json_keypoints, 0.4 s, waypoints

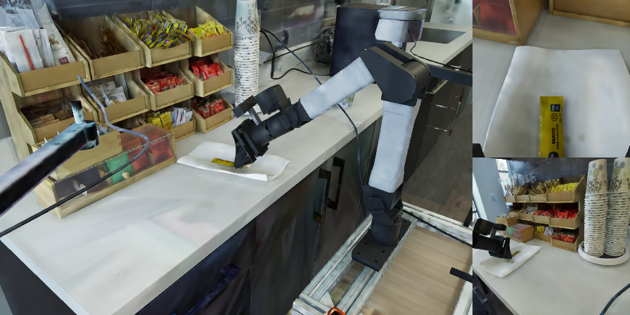R 409 27 19, 77 22 -59, 27 -96 0, 42. Camera -181 747 533, 57 -67 -47, -76 -65 0
{"arm": {"points": [316.1, 1.1, 90.5, 400.7, 56.8, 19.2, 417.3, -2.6, 19.2]}}

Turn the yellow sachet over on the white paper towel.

{"arm": {"points": [313.2, 0.5, 81.2, 397.5, 56.5, 9.6, 414.1, -3.2, 9.3]}}
